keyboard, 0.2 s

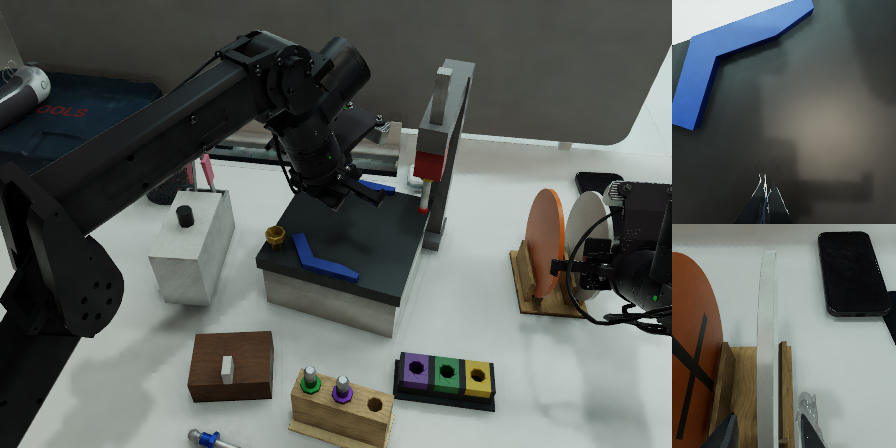R 335 485 441, 9 56 82, 99 0 -11, 26. L 0 463 516, 23 93 28, 77 1 -64, 0. Camera 606, 0 70 72, 100 0 0

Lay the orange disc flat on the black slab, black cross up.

R> s1 z4
